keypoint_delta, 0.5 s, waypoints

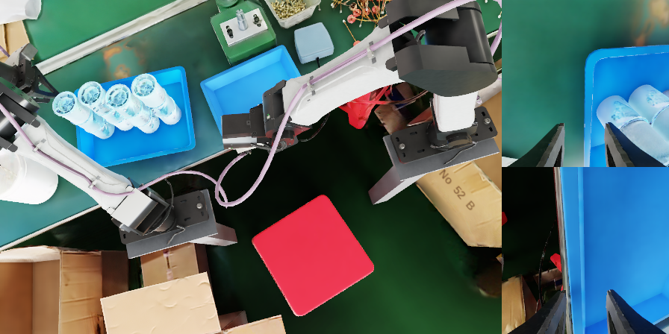R -65 780 285, -16 90 40, -36 -43 83, 27. L -577 730 361, 34 94 0, 92 -33 19, 27. Camera 830, -14 96 23, 99 14 0

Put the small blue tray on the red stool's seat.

R493519504497497506503506490 L500500500504499501496502500
